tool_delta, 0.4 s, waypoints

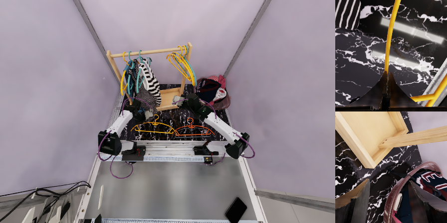R 125 670 504, -41 49 77, 36 -69 63, 44. L -230 845 394, 33 94 11, 31 1 -95, 5. Camera 952, -1 86 52, 100 1 0

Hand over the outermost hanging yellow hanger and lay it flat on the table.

R551574508452493491499 L429505502486498498495
